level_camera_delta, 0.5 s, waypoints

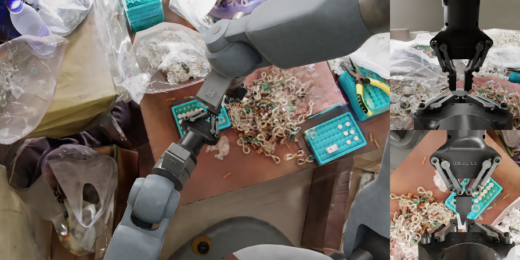R 66 999 319, 0 100 1, -86 0 51, 15. L 61 987 316, 49 33 81, 86 0 -52, 0. Camera 1117, 0 97 24, 100 0 0

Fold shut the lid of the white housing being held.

R497499497499499501496 L500510499498500501500
